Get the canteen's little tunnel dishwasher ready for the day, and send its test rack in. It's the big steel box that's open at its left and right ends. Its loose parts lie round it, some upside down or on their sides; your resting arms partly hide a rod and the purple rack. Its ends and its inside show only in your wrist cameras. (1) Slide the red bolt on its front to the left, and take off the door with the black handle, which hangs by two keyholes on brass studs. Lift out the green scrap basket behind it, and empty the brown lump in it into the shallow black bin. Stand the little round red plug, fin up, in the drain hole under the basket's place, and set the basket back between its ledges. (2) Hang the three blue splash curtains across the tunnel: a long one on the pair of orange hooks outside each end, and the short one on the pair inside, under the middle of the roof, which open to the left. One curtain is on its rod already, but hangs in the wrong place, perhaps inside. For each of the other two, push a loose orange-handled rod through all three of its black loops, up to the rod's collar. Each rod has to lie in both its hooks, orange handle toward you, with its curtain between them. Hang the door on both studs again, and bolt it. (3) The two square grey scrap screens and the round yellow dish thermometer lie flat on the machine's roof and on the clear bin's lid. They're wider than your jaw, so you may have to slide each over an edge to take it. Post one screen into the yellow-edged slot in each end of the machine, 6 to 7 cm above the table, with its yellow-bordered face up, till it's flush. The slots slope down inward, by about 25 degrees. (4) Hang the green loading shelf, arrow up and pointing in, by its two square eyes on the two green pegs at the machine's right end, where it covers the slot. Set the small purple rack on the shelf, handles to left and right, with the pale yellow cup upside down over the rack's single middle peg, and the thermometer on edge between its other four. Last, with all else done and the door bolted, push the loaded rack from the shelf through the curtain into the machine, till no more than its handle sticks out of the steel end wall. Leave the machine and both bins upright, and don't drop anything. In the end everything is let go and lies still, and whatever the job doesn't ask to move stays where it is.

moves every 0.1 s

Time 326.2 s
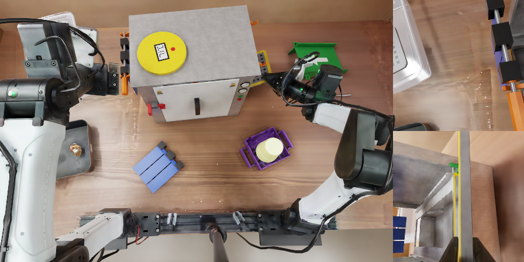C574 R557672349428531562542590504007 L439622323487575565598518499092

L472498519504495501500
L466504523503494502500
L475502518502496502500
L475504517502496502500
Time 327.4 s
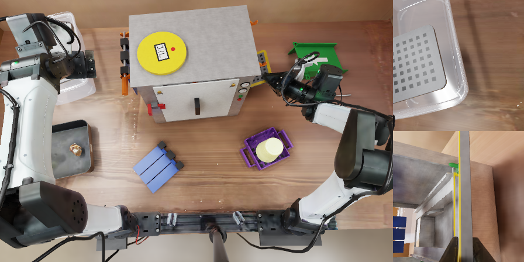C574 R557672349428531562542590504007 L413639340474576560596522515092

L473508519503496503500
L469513522503495503500
L474509517502496503500
L475509518503496504500
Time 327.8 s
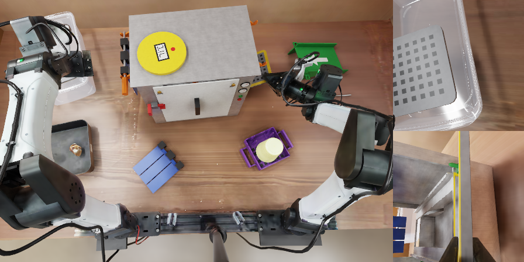C574 R557672349428531562542590504007 L406647346471576558596523518092

L473507522505496505500
L470511523504495505500
L474511517502495504500
L476505516503495505500
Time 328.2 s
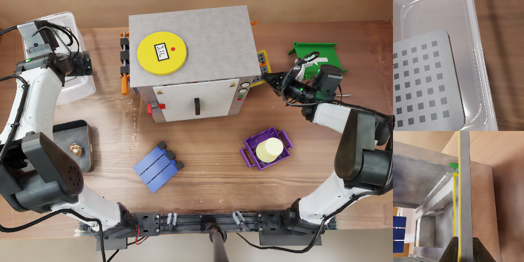C574 R557672349428531562542590504007 L401656351469575558595524520092

L477496517505496505500
L477495516505496505500
L478495514504496505500
L481494512504496505500
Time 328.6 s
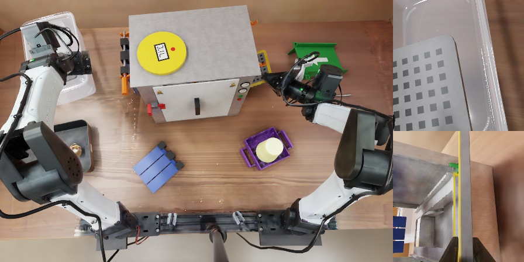C574 R557672349428531562542590504007 L398660354467574558594525522092

L483491512504496505500
L483489511504496505500
L483489511505496504500
L483489510505497504500
